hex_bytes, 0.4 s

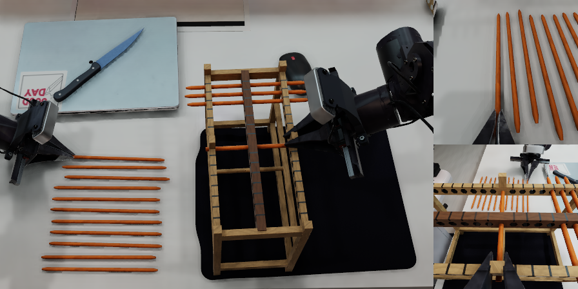R 115 629 367, -86 51 -7, -7 1 100, 12. L -274 816 440, 80 60 -4, -3 -2 -100, 5. Camera 830, 0 87 49, 100 -1 0

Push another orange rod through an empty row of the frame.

7FE8017FD800800800FFFC398FD5529678108F7FFF
